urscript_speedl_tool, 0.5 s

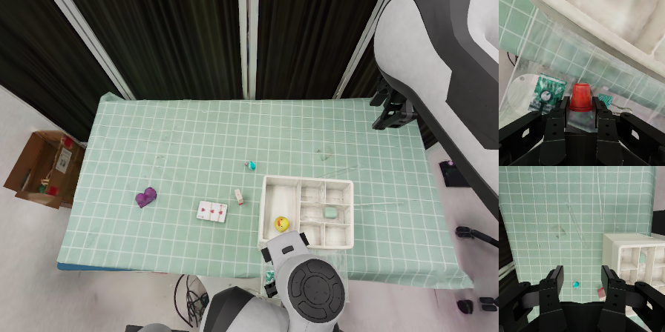R 254 434 293, -1 100 0, -8 0 -100, 46. L 104 680 -8, 6 100 3, 93 -7 36, 27. Camera 842, 0 93 38, 100 -1 0

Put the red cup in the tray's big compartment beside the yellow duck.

speedl(in_tool([0.000, 0.000, 0.000, 0.00, 0.00, 0.00]), a=5) # right
rq_move(117) # right
speedl(in_tool([0.001, 0.007, -0.104, 0.00, 0.00, 0.00]), a=5) # left
rq_move(254) # left
